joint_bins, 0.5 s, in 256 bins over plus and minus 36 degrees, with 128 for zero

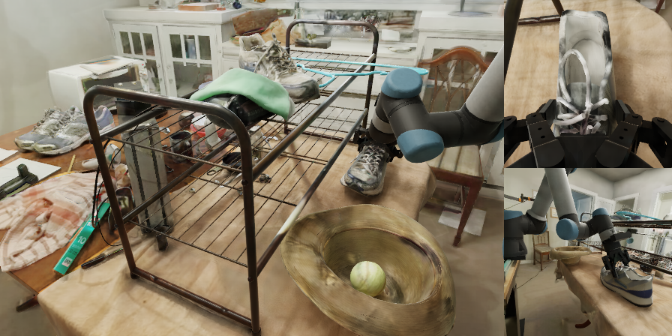R joints -230 -58 126 -188 -99 35, 446 -387 90, 20 -48 -86, -98 -10 -17, 68. Camera 279 522 553, 47 -73 -50, -85 -52 -3

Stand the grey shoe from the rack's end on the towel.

128 128 128 128 128 128 249
